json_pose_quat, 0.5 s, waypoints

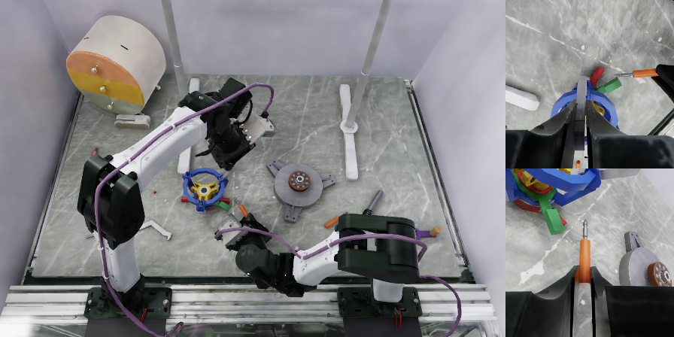R 197 23 68, 91 36 -22, 42 -69 58, 11. L 310 68 154, 15 -33 -93, -90 -43 1, 9. Camera -175 42 954, 51 -4 -86, -1 -100 4
{"right": {"position": [0.197, 0.023, 0.068], "rotation": [0.080, 0.680, 0.382, 0.620], "gripper": 0.011}, "left": {"position": [0.310, 0.068, 0.154], "rotation": [0.100, 0.832, -0.524, 0.154], "gripper": 0.009}}

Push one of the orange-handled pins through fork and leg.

{"right": {"position": [0.197, 0.022, 0.068], "gripper": 0.000}, "left": {"position": [0.306, 0.074, 0.146], "rotation": [0.099, 0.834, -0.520, 0.155], "gripper": 0.000}}
